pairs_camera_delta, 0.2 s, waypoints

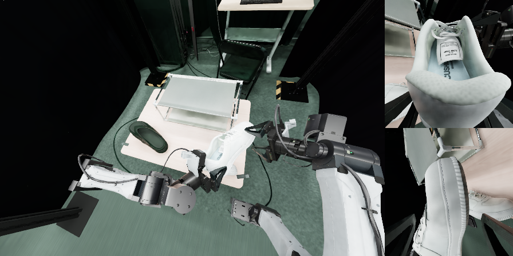R 231 42 449, -56 -14 82, 47 76 45, 97. L 84 134 432, 80 -38 46, 55 19 -81, 81. Camera 717, -13 -44 -89

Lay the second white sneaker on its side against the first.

R: position x=-10 y=-13 z=+12 rotation rx=+3.0 ry=+0.9 rz=+0.7 grip=+1 | L: position x=+0 y=-1 z=-2 rotation rx=+0.0 ry=+0.4 rz=+0.0 grip=-41
